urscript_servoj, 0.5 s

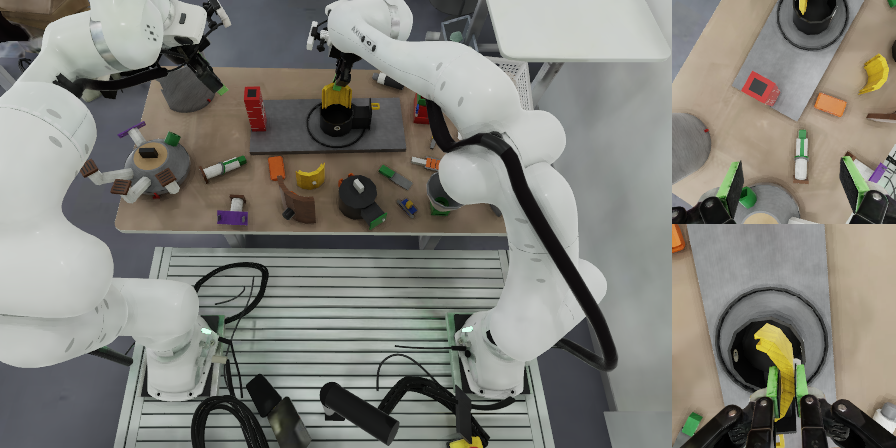R joints 36 36 -10 -68 19 109 -65, 641 3 151, -1 25 -97, 100 -1 -1, 12. L joints -2 -21 -5 -123 -18 117 57, 504 287 302, 23 -29 -93, -83 -55 -3, 82. Camera -192 25 1009, 43 -2 -91, 0 -100 2
servoj([0.6338, 0.6366, -0.1670, -1.1833, 0.3304, 1.9086, -1.1285]) # right
rq_move(217) # right
servoj([-0.0405, -0.3667, -0.0834, -2.1416, -0.3191, 2.0402, 1.0008]) # left
rq_move(0) # left

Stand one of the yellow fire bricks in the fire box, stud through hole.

servoj([0.6343, 0.6537, -0.1570, -1.2629, 0.3385, 2.0030, -1.1505]) # right
rq_move(255) # right
